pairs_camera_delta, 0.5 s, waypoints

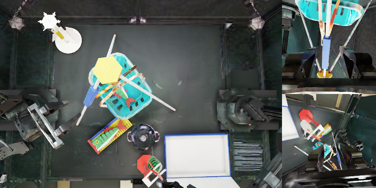R 43 289 556, -63 -10 77, -76 25 -60, 43. L -219 49 598, 76 -52 38, -61 -78 15, 44. Camera 888, 1 -9 -100

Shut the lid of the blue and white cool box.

R: position x=+49 y=+57 z=-18 rotation rx=-4.4 ry=-9.9 rz=+3.7 grip=+1 | L: position x=+0 y=+0 z=+0 rotation rx=+0.0 ry=-0.1 rz=+0.0 grip=+1
